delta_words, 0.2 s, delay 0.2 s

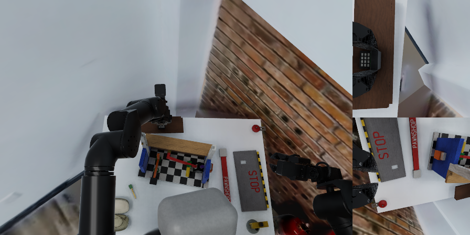R 404 1019 271, -29 86 41, 15 -38 91, 20. L -49 1169 504, -2 97 26, 100 1 5, 36. Camera 1248, 2 91 41, 100 -2 0

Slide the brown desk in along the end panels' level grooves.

R right 0 tipaway 0 open 1 L left 11 up 103 near 14 tipaway 2 tipright 3 close 36
